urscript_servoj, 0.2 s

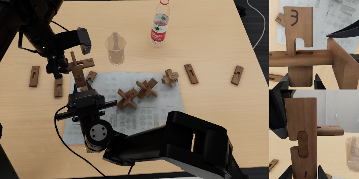R joints 72 124 63 73 55 -7, 300 129 156, 96 27 5, 27 -96 -7, 28. L joints -17 109 118 -93 7 57, 342 172 202, 2 -15 -99, -96 -26 2, 28. Camera -1 4 704, 46 -5 -88, -5 -100 3
servoj([1.2649, 2.1695, 1.0944, 1.2719, 0.9592, -0.1205]) # right
rq_move(174) # right
servoj([-0.3033, 1.9053, 2.0648, -1.6148, 0.1293, 0.9866]) # left
rq_move(173) # left

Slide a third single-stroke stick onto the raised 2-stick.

servoj([1.2613, 2.1720, 1.1019, 1.2624, 0.9505, -0.1241]) # right
rq_move(255) # right
rq_move(254) # left
